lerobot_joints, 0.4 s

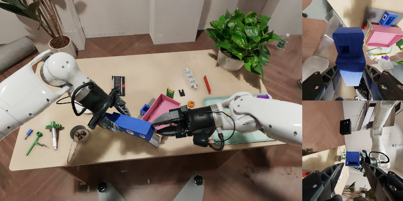R joints 20 -26 -46 -113 -23 -41 -21, 334 -17 276, -4 97 -25, 10 25 96, 50. L joints 9 -36 -6 -90 140 -4 82, 358 85 244, -32 -64 -70, 89 -46 2, 42. Camera 83 16 816, 53 -2 -85, -5 -100 0
{"right_j1.pos": 20.0, "right_j2.pos": -26.3, "right_j3.pos": -45.6, "right_j4.pos": -112.7, "right_j5.pos": -22.6, "right_j6.pos": -40.9, "right_j7.pos": -20.6, "right_grip.pos": 61, "left_j1.pos": 8.5, "left_j2.pos": -36.5, "left_j3.pos": -6.0, "left_j4.pos": -90.3, "left_j5.pos": 139.8, "left_j6.pos": -3.7, "left_j7.pos": 82.2, "left_grip.pos": 51}

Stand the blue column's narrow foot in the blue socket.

{"right_j1.pos": 20.6, "right_j2.pos": -26.7, "right_j3.pos": -46.3, "right_j4.pos": -112.7, "right_j5.pos": -22.6, "right_j6.pos": -40.8, "right_j7.pos": -20.9, "right_grip.pos": 62, "left_j1.pos": 5.3, "left_j2.pos": -36.8, "left_j3.pos": -1.5, "left_j4.pos": -90.0, "left_j5.pos": 137.9, "left_j6.pos": -2.3, "left_j7.pos": 80.8, "left_grip.pos": 0}
